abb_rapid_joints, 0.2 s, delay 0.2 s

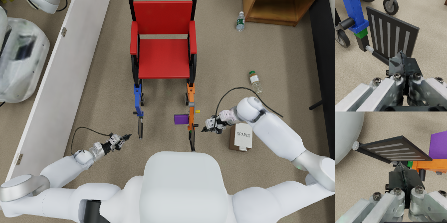R joints -5 26 -38 105 18 -12 -68, 358 -142 331, -13 54 -83, 96 28 3, 0. L joints 55 -19 32 -88 -46 -32 15, 354 249 187, 59 -69 -42, -76 -65 1, 0. Camera 45 21 1440, 35 2 -94, 6 -100 0
T_ROB_R: MoveAbsJ [-5.4,26.0,-38.4,104.6,18.4,-11.5,-68.3], vmax, fine, tool0;
T_ROB_R: g_MoveTo 0.0;
T_ROB_L: MoveAbsJ [55.0,-18.7,31.5,-88.4,-46.4,-32.4,14.8], vmax, fine, tool0;
T_ROB_L: g_MoveTo 0.0;

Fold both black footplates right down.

T_ROB_R: MoveAbsJ [-7.7,31.0,-40.5,104.7,15.9,-14.8,-64.1], vmax, fine, tool0;
T_ROB_L: MoveAbsJ [53.5,-25.3,29.6,-87.5,-42.5,-26.7,12.8], vmax, fine, tool0;
